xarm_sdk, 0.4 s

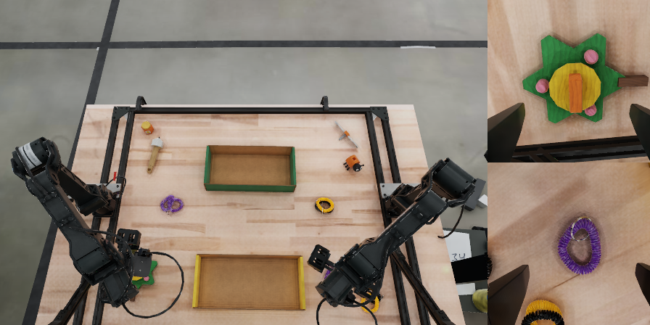R -208 -246 55, -4 1 -100, 51 86 -1, 80. L -195 339 80, 0 0 -100, -100 10 0, 79. Camera -301 6 1047, 41 1 -91, 0 -100 -1
right.set_servo_cartesian([-208.0, -246.1, 55.4, -179.4, -2.0, 149.2])
right.set_gripper_position(842)
left.set_servo_cartesian([-195.0, 339.5, 80.3, 179.9, 0.0, -95.7])
left.set_gripper_position(836)

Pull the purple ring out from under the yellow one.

right.set_servo_cartesian([-208.5, -245.1, 43.3, -179.6, -0.7, 149.2])
right.set_gripper_position(669)
left.set_servo_cartesian([-195.3, 339.4, 80.3, 179.9, 0.0, -95.7])
left.set_gripper_position(846)
